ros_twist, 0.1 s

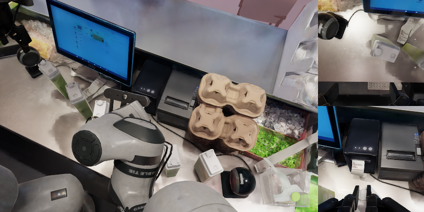R 359 225 217, 59 7 -81, 15 -99 2, 17. L 385 693 306, -20 0 -98, 1 -100 0, 89. Camera 105 27 906, 41 18 -89, 41 -91 0

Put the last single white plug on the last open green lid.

right_twist: {linear: {x: -0.006, y: -0.007, z: 0.017}, angular: {x: -0.10, y: -0.02, z: 0.08}}
right_gripper: {position: 0.003}
left_twist: {linear: {x: 0.000, y: 0.000, z: 0.000}, angular: {x: 0.00, y: 0.00, z: 0.00}}
left_gripper: {position: 0.089}
